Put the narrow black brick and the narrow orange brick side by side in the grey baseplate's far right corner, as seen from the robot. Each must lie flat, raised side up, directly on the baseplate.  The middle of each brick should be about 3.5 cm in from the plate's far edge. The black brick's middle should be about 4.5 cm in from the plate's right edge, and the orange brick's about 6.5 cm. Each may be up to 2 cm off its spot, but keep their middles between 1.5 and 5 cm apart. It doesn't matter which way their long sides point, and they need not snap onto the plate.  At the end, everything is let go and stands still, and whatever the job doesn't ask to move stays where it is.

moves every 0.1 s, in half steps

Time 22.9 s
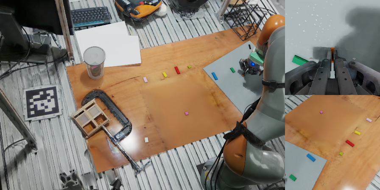C563 R681835456500600500419500559006e654684382

R500484500500500500494
R500464500
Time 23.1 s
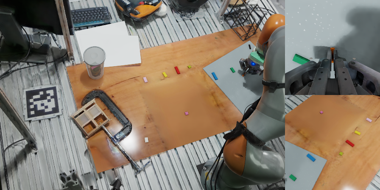C563 R681833456500600500419500559006e654683381

R500448503
R501462507
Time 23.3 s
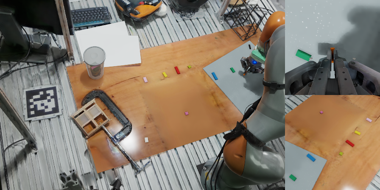C563 R681829456500600500419501559006e653681380

R501482507
hold
